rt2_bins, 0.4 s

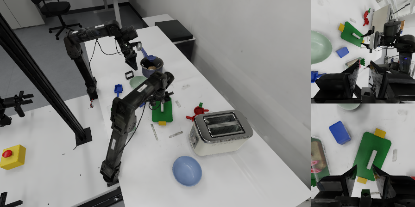R 361 -43 86, 6 21 -98, 100 -6 5, 41. L 288 119 250, 15 -73 -67, 1 -68 74, 31. Camera 123 -568 798, 24 58 -78, 92 -39 0

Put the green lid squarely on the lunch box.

0 137 126 126 131 132 97 132 128 128 128 128 128 128 167
